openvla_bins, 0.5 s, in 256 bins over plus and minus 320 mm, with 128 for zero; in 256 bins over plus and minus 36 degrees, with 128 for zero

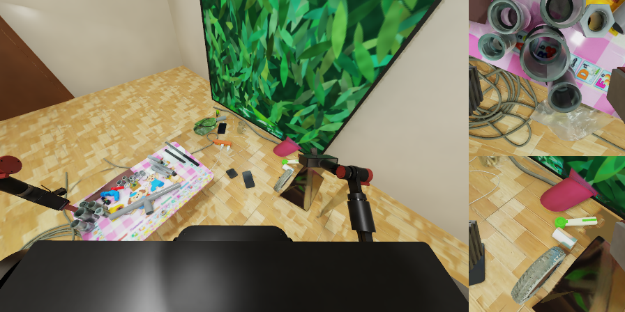R 401 -2 829, 2 -21 98, 100 1 -2, 70. L -721 218 642, -1 61 80, 96 23 -17, 69. Base. Camera 811, 1 -61 -79

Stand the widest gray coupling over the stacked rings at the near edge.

128 128 128 128 128 128 255 127 136 137 128 128 128 247 128 128 128
